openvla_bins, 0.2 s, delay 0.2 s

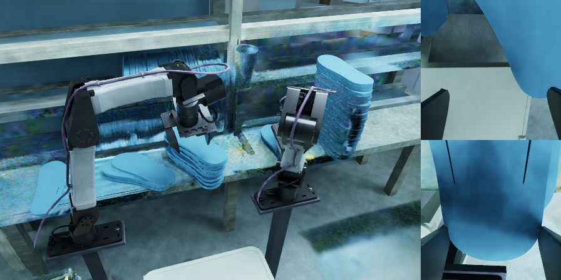R 290 46 1119, -11 57 81, 96 -14 23, 78. L -54 12 932, -4 45 89, 95 -27 18, 86. Camera 780, 0 -79 -61

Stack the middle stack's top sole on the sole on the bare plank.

129 132 132 129 128 128 147 140 126 128 130 128 127 255
